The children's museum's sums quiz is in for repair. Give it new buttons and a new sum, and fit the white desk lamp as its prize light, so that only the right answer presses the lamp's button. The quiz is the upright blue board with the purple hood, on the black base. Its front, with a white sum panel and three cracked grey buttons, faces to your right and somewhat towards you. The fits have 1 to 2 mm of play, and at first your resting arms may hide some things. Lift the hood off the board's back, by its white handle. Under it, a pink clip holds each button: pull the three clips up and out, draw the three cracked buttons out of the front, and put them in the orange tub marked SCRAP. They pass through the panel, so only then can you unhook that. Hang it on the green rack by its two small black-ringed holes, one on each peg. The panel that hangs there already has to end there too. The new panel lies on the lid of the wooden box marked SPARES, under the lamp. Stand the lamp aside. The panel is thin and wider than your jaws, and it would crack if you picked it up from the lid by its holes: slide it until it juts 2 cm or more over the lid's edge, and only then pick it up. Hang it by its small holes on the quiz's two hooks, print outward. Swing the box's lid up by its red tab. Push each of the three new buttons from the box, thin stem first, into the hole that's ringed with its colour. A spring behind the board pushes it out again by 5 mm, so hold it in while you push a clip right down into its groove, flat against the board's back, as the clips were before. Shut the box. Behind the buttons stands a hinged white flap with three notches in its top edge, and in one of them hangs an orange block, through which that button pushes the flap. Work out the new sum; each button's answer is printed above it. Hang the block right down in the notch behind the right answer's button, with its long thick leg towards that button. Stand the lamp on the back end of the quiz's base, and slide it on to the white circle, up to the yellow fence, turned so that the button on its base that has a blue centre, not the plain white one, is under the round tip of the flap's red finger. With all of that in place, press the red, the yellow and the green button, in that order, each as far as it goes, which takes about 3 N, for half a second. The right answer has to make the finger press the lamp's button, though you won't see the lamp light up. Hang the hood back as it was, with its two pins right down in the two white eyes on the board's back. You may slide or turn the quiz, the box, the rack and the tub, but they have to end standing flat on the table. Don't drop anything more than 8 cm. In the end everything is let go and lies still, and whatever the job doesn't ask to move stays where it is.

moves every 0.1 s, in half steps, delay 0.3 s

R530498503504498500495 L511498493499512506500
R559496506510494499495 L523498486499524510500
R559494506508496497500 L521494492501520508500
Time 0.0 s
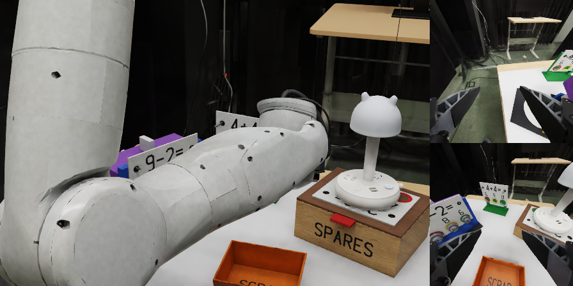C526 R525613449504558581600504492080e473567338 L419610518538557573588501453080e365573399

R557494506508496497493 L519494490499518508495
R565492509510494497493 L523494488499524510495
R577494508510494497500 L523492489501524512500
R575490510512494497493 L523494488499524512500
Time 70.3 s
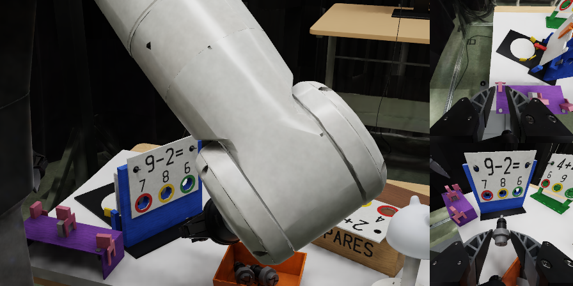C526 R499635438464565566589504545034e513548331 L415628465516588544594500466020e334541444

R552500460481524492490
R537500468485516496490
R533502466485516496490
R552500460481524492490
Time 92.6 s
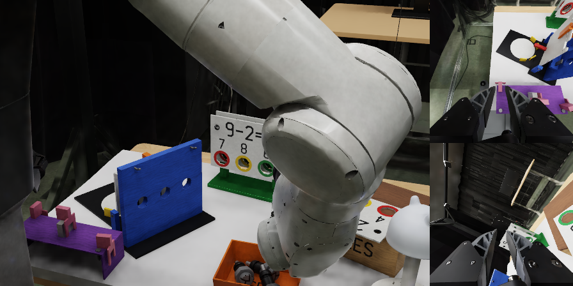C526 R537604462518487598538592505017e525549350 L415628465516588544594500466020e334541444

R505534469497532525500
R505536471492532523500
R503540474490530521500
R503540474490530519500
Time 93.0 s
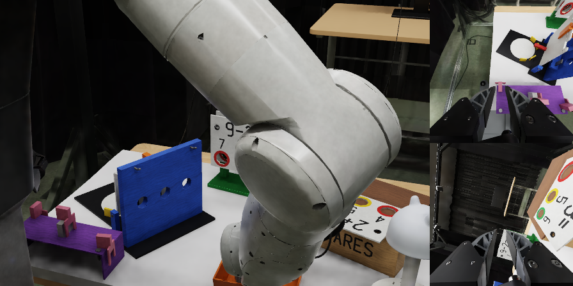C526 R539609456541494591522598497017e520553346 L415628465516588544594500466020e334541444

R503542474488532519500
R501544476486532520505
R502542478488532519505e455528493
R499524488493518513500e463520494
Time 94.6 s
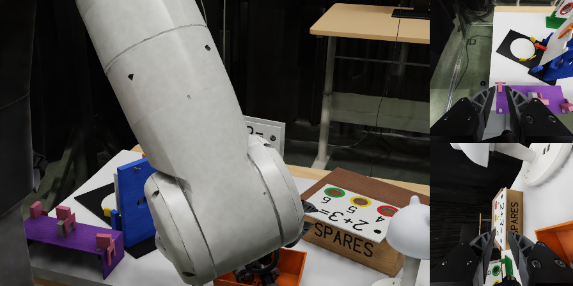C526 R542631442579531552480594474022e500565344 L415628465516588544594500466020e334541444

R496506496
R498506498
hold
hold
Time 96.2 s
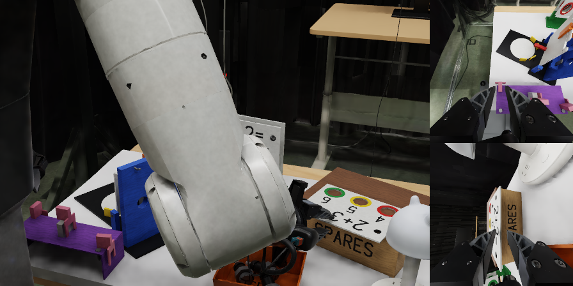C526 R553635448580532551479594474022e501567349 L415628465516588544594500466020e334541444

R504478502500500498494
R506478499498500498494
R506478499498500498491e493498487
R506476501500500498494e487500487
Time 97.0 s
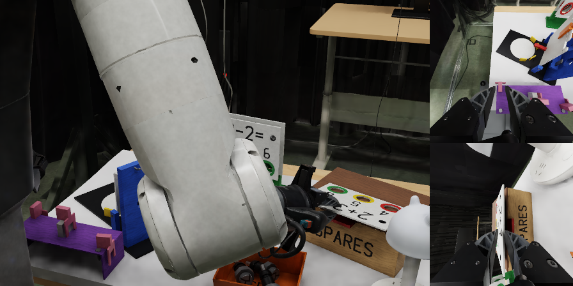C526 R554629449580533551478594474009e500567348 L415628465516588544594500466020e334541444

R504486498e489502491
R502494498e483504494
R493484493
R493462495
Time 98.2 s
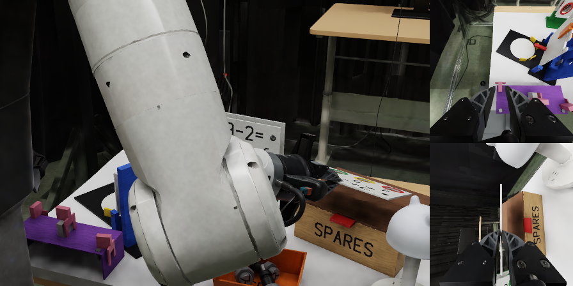C526 R553615449580533550478594473003e499564342 L415628465516588544594500466020e334541444

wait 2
R492496501499490488498
R486492503496478478498
R480496502493474477498
R484492502493474473498e488494479
R482494504493472473498e484496480
R479502496491476477498
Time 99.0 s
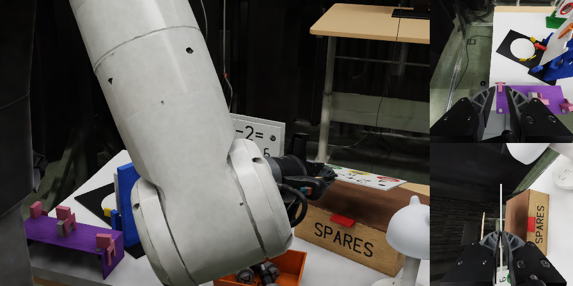C526 R551613450577524559493595470003e499563340 L415628465516588544594500466020e334541444

R480498500491474475498
R482494504493472475498
R482494504493474473498e509488489
R482494502493474473498e507490489
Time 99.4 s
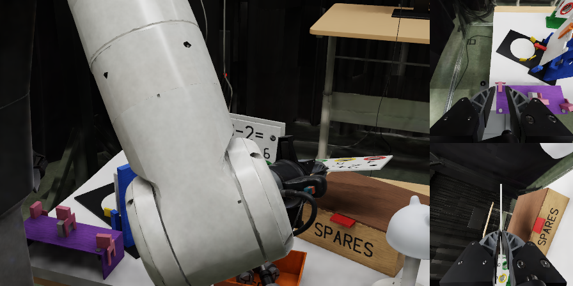C526 R546611451565512575521592467003e500561336 L415628465516588544594500466020e334541444

R482496500493474475498
R484494502493474475498
R484494504493472475498
R484494504493472473498
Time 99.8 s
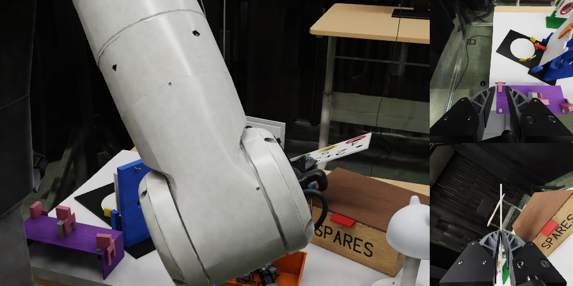C526 R542609452553504585542585469003e503558335 L415628465516588544594500466020e334541444

R486494503495472472498
R486494503495472474498
R488494505495472474498
R488494505495472472498
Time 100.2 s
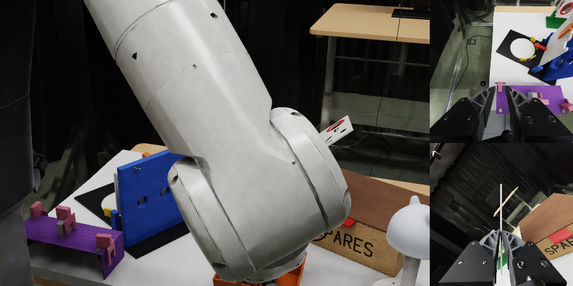C526 R538607453535499594563574477003e509554335 L415628465516588544594500466020e334541444

R490494505495472472498
R490494505495472474498e523486508
R492494505495472474498e521486510
R494494505495472474498
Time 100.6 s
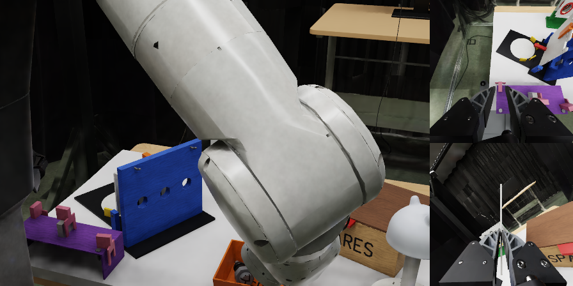C526 R535607454515498599580560489003e515550336 L415628465516588544594500466020e334541444

R494494505495472474498
R496494504497472474498
R496496504497472474498
R499496506495472474498
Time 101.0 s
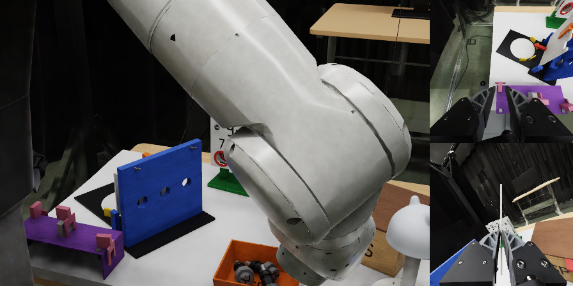C526 R532606454494501600590544505003e520547338 L415628465516588544594500466020e334541444

R497494506495470474498
R499494506497470474498
R501494506497472476498
R501494506497472476498
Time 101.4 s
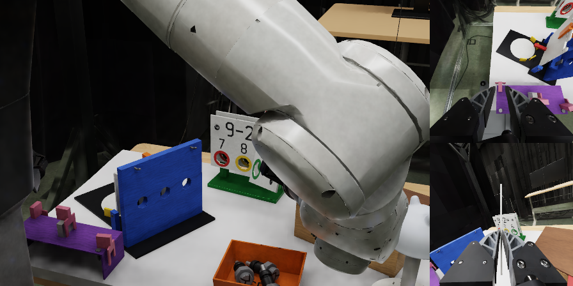C526 R530606454473507596593528524003e525544342 L415628465516588544594500466020e334541444

R501494506497470474498
R503494506497472474498
R501494508497472476498e513498525
R499494508497470476498e511500525
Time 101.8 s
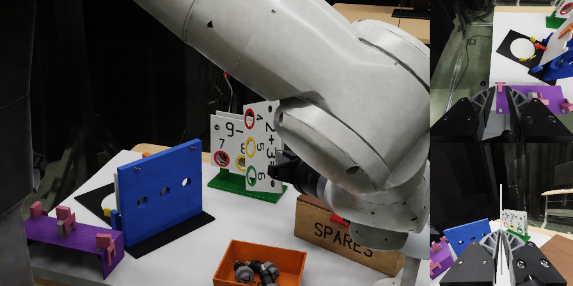C526 R528606454454516587589513544003e529542347 L415628465516588544594500466020e334541444

R499492510499472476498
R497492510499472476498
R495494509499472476498
R495492511499472476498
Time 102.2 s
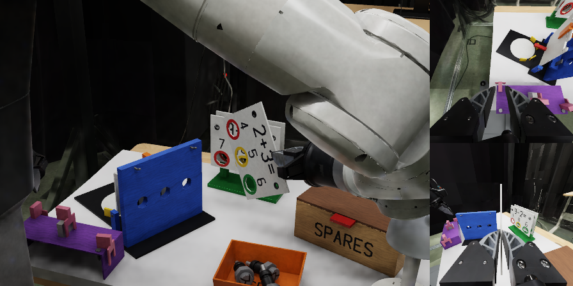C526 R527607454440528575578499562003e532541351 L415628465516588544594500466020e334541444

R493492511497472476498
R493492513499472476498
R487490513500470478498
R485490514500470478498
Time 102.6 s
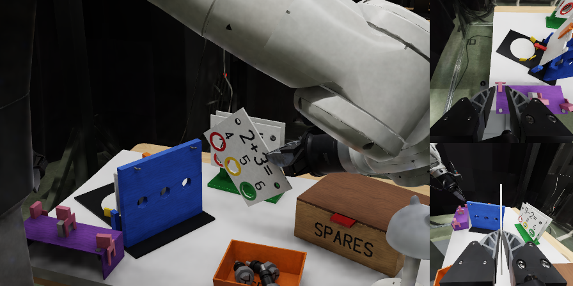C526 R525607454432541560562489578003e534540357 L415628465516588544594500466020e334541444

R484492516500470478498
R481492514500470478498
R478492516500470478498
R476492517500470478498
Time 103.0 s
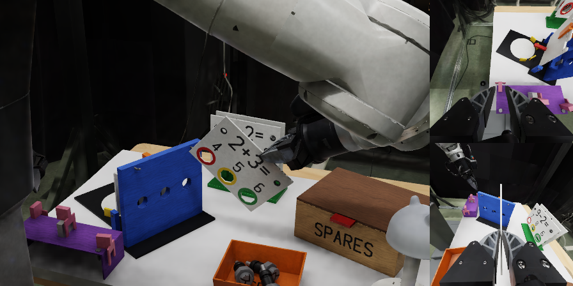C526 R522608455428555543540482590003e535539362 L415628465516588544594500466020e334541444

R472492519500470478498
R470494517500470478498
R466494520502468480498
R464494518500468480498
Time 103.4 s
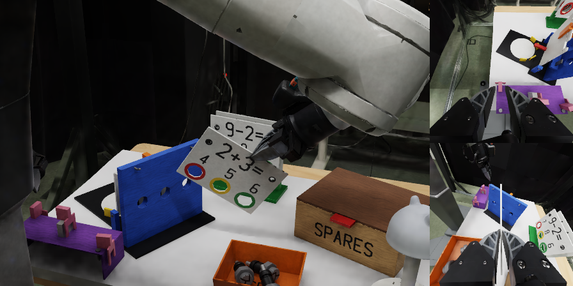C526 R517608456431568526516480597003e536539369 L415628465516588544594500466020e334541444

R460494520500468480498e503492544
R458494523500468480498e503488546
R461492526502468478498
R457490527502468480498
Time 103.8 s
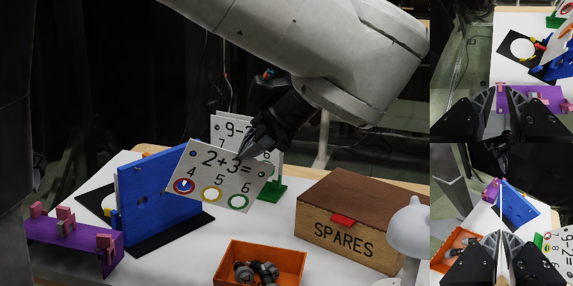C526 R510609457438578509490482598003e535540376 L415628465516588544594500466020e334541444

R450494523500468480498
R448496524500468480498e494486557
R446496524500468482498e494480561
R459490529502468478498
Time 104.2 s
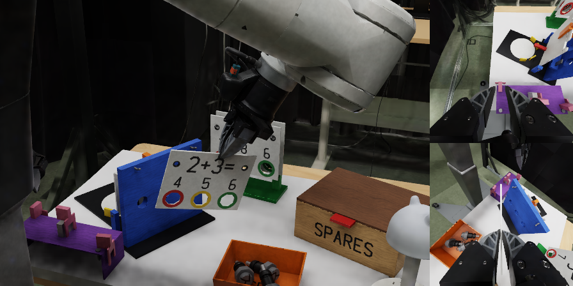C526 R503609460452587495466487593003e534539386 L415628465516588544594500466020e334541444

R457490527502468478498
R452496521500470482498
R465496516501480490498e491478545
R474496519500490496498e498470538
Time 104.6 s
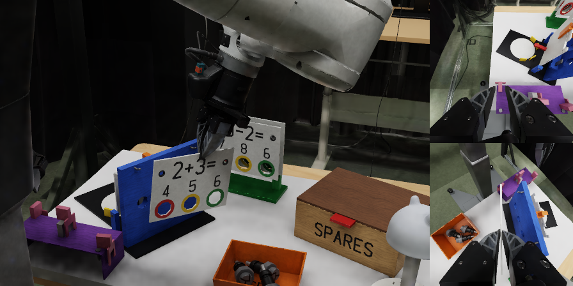C526 R494610463469594484444495583003e532537396 L415628465516588544594500466020e334541444

R489494525501496494498
R484494524
R483500514500496498498
R489500511e499472524
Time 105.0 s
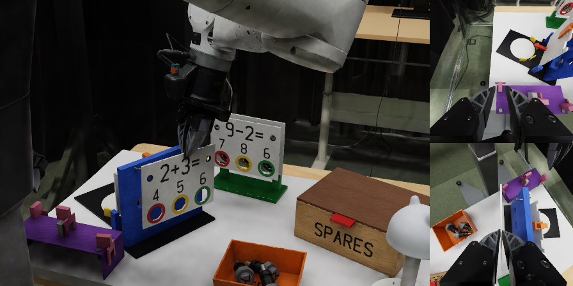C526 R488610467476595481436499577003e529535405 L415628465516588544594500466020e334541444

R489500511e503464526
R498492518504498496498
R496494519
R491498511500496500498
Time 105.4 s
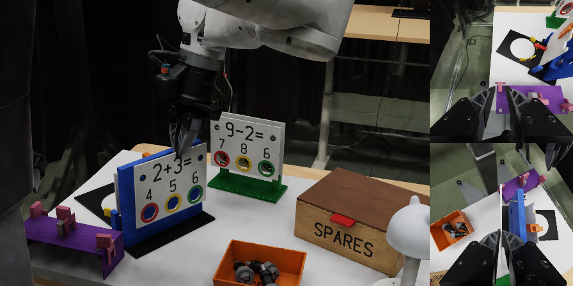C526 R485611468477595480434500575003e528533409 L415628465516588544594500466020e334541444

R495500507e500478516
R496498502e503478512
R505492508
R503494506
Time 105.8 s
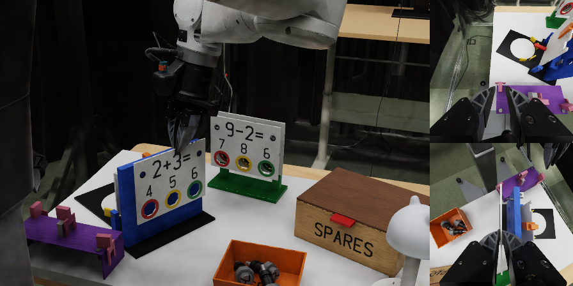C526 R484612469477595479433500574003e528530411 L415628465516588544594500466020e334541444

hold
hold
R505494508502502500498
R509488511
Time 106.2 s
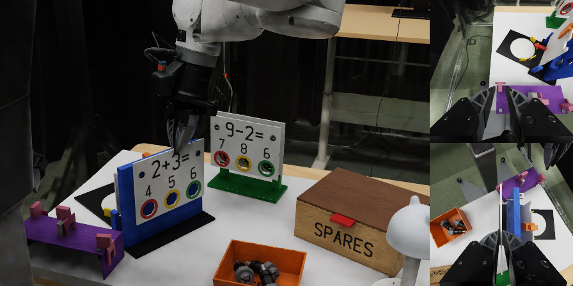C526 R484611470478595480433500574003e528528412 L415628465516588544594500466020e334541444

R509490509
R504496504e504484504
Re502486504
R504496504
R502498502
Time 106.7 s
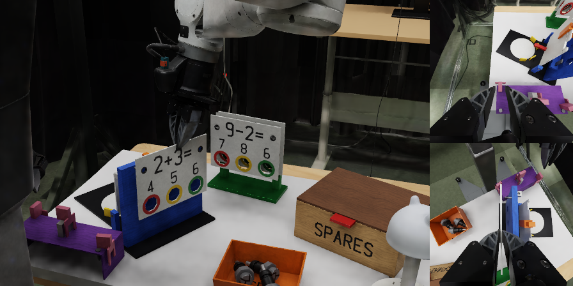C526 R485610471478595480433500575003e528527412 L415628465516588544594500466020e334541444

hold
hold
hold
hold
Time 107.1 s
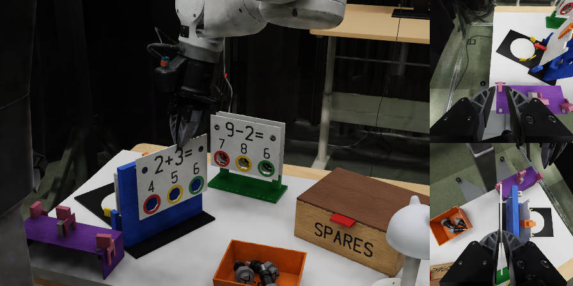C526 R486609471478596481434500575003e528526413 L415628465516588544594500466020e334541444

R494500505
R491500509
R489500511
R489500511e494480519
R489504511e492476521
R494500519
R490498517
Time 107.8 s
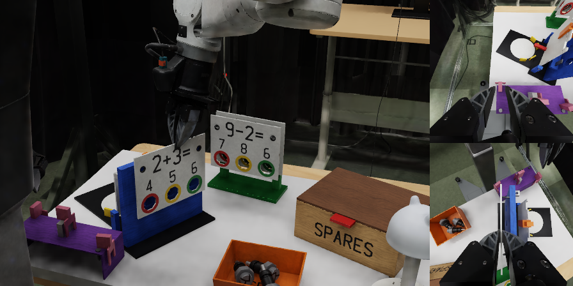C526 R484610472477595480434500575003e527526414 L415628465516588544594500466020e334541444

R487500513
R487504511
R489506511e492484515
R493504507e494480515
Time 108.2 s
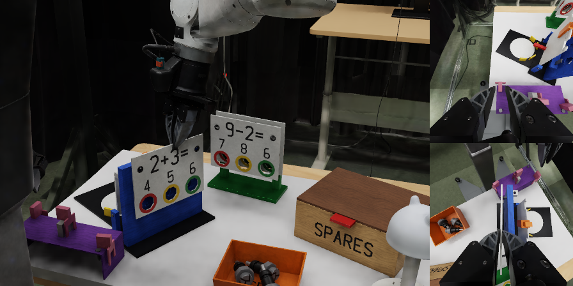C526 R483610475478596481434500575003e525523417 L415628465516588544594500466020e334541444

R498498504
hold
hold
hold
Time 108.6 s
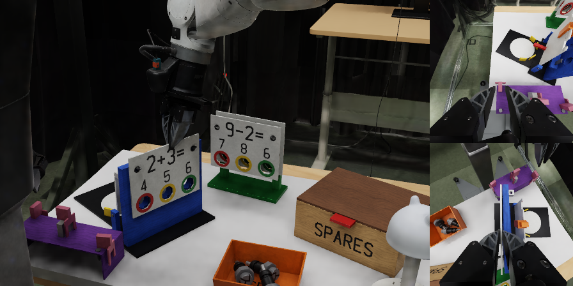C526 R482611476478596481434500575003e524521419 L415628465516588544594500466020e334541444

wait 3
R498500500500502500514 L506500497500514502500
R500500500500502500514 L511498493499526506500
R500502500500500498510 L513496493497532508500
L517494492497534508500
R511472505502504502500 L513494495497534508500
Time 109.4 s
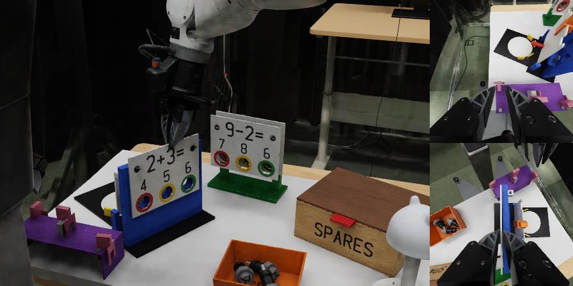C526 R481611476478596481434500575014e524521420 L416629464518589542590502457020e334540445

R521444508502508504500e519460490 L515494494497532508500
R523450510502506502500e515460494 L510494499498520504500
R526478503505518506500 L514494497498522504500
R527496491503530514500 L513496493499532508500
